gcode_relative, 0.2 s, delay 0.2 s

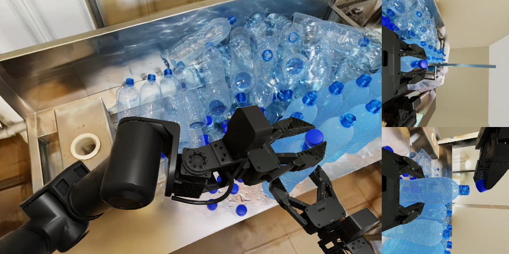R 496 -117 188, 72 69 -10, 69 -72 0, 72. L 475 -124 367, 68 -71 -18, -72 -69 1, 31. Camera 172 2 797, 47 19 -86, 38 -93 0

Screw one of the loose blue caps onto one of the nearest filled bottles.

T1 G91 G1 X0.0 Y0.0 Z0.0 A0.0 B0.0 C0.0 S31.4
T2 G91 G1 X0.7 Y-1.4 Z-7.8 A0.0 B0.0 C0.0 S0.0
